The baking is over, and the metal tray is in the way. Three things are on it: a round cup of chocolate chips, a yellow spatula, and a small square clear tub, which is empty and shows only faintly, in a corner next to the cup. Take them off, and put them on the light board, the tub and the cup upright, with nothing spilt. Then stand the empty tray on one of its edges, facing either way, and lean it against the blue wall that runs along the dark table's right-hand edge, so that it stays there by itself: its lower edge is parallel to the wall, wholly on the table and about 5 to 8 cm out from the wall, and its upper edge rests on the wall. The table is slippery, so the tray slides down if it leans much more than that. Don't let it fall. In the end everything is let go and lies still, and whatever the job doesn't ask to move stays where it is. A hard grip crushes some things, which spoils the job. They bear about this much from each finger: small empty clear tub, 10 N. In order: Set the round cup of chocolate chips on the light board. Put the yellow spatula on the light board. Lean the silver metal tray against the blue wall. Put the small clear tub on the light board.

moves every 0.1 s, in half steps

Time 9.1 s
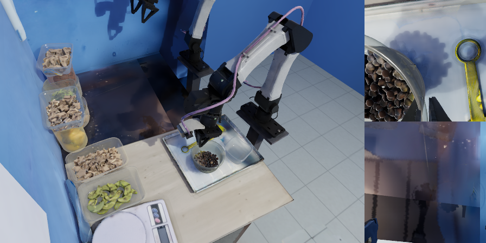C547 R458608494461589475445499584090 L523667375483596480462512592006

L500488500
L498488499
L496486499
L496488499
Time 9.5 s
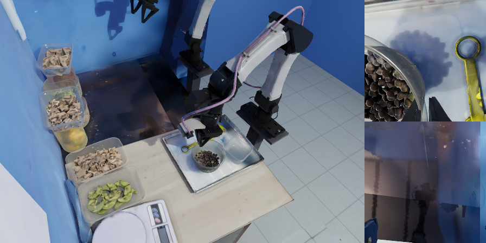C547 R458608494461589476445499584090 L523667375483596480462512592006

L497490498
L496494499
L496496499
L496498499
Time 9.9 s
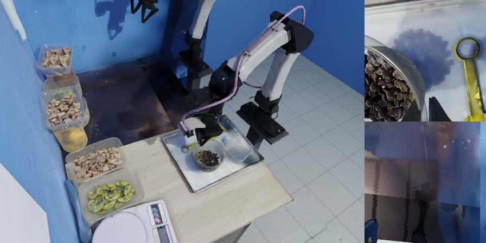C547 R458608494461589476445499584090 L523666375482596479461512591006

hold
hold
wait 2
L470500503
L444500506
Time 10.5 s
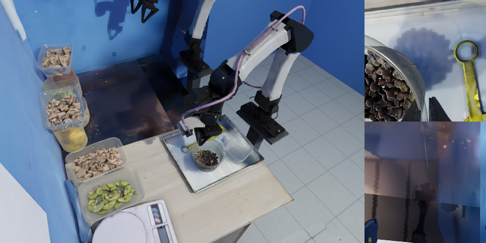C547 R458608494461589476445499584090 L521664374480596479462512592006

L406504511
L388516515
L385520515502494494500
L387520512501492491500
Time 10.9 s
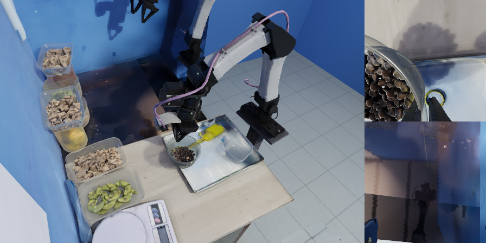C547 R458608494461589476445499584090 L500664377477595480464511593006

L391518510501492491500
L393520511500492490500
L406530513500492490500
L416540513501492488500
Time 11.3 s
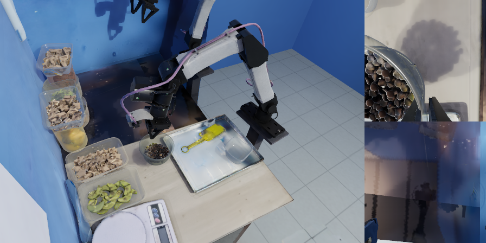C547 R458608494461589476445499584090 L478663379475595480464510593006

L449560510501492486500
L472576504501492486500
L502580501501494486500
L508572499499494487500
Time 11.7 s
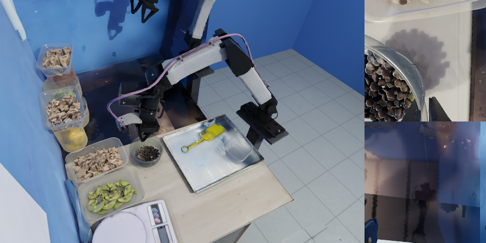C547 R458608494461589476445499584090 L471670380479596481463510592006

L508550496499496492500
L506540495497496493500
L508538496497496493500
L510538497497496493500
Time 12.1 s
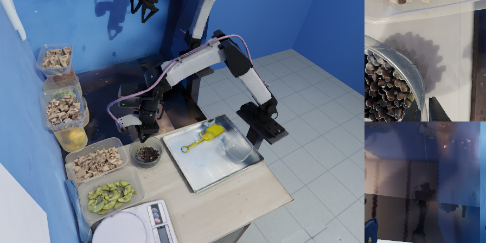C547 R458608494461589476445499584090 L471671380478596481462510592006

L510538497497496493500
L512538497499496492500
L511536498499498492500
L510526500497498493500
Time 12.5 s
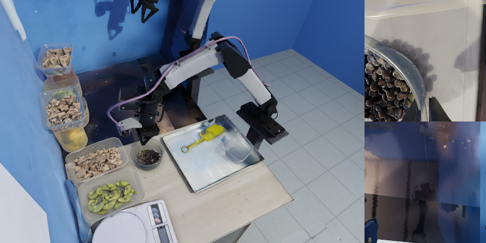C547 R458608494461589476445499584090 L472675379481596480462512592006

L506512499
L500498500
L497494500
L500496500
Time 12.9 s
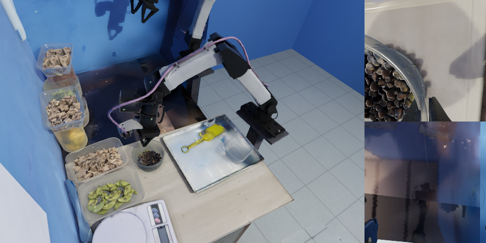C547 R458608494461589476445499584090 L472676380482596479461513591006

L500496500
L499496502
L499496502
hold
L500496500
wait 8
L505468504502500501520
L509438509502500501520
L515406513502500501512
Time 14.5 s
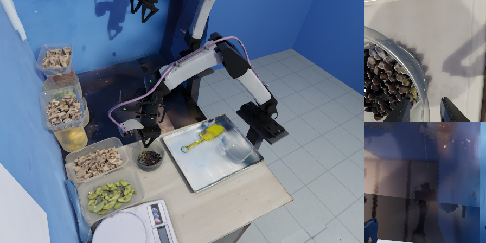C547 R458608494461589476445499584090 L473674380484597479462513591024

L516374519
L544384525501496508500
L579412530503494510500
L615468529505490506506
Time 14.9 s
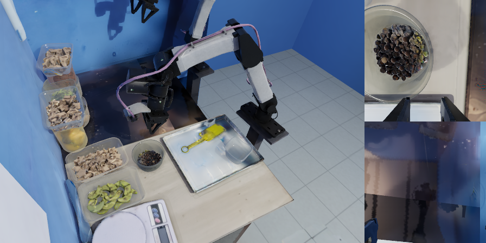C547 R458608494461589476445499584090 L482659384481596479460512591025

L619506527507488507506
L607528523506486512506
L598530519507486517500
L593524515506484522505
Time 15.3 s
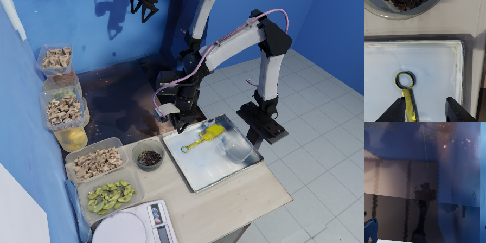C547 R458608494461589476445499584090 L505664389484597480455511589032

L589518513506484526500
L581518514506486526500
L577520514505486524500
L555516510506490519500
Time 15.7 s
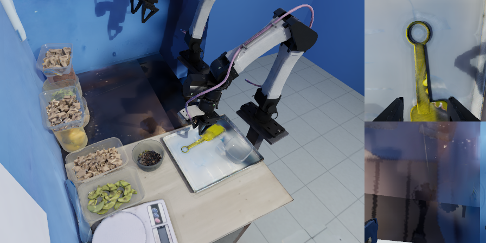C547 R458608494461589476445499584090 L523668392478595480448506585034

L540512507505492516500
L512504504505494514500
L500502503505496511500
L492500501504498508500
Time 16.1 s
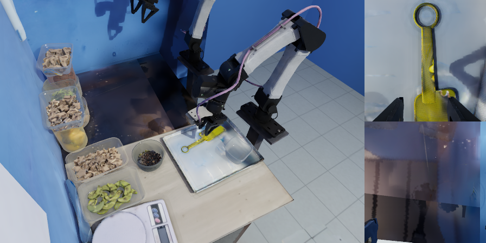C547 R458608494461589476445499584090 L527669392474595480446503584034

L492500501504498505500
L496500502504498505500
L496500502
hold
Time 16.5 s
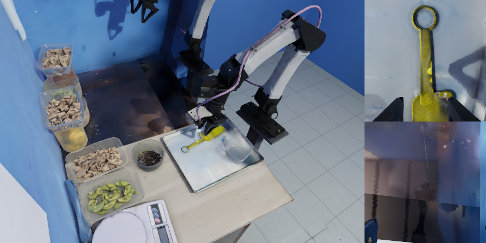C547 R458608494461589476445499584090 L527669392473594481445502584034

hold
hold
hold
hold
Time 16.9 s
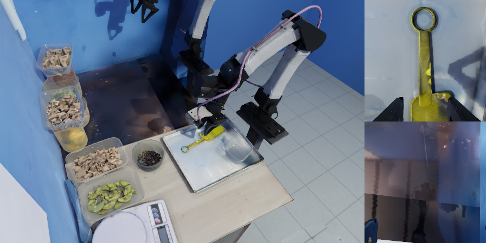C547 R458608494461589476445499584090 L526669392472594481445501584034

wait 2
L498522496
L493542493
L490558493
L486564492
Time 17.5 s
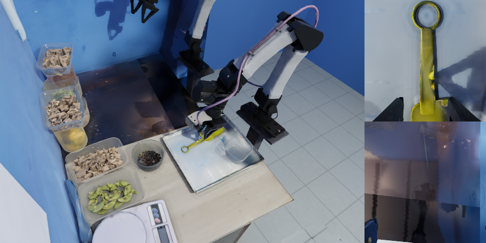C547 R458608494461589476445499584090 L527675392473594481444501583034

L481552491
L480542490
L481530491
L487526493
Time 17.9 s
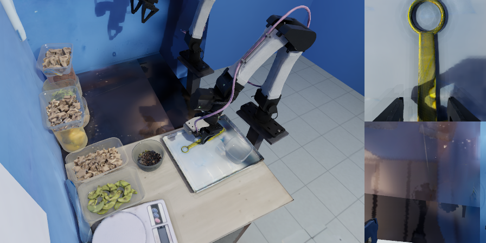C547 R458608494461589476445499584090 L525681391472594481444500583034

L491518496
L494514498
L498512499500506497500
L502512501501506496500
